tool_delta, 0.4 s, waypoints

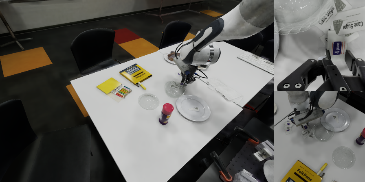R 358 606 681, -1 100 0, -21 0 98, 33. Camera 618, 5 72 69, 100 -7 0

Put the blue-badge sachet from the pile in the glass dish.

R500497498500499500467
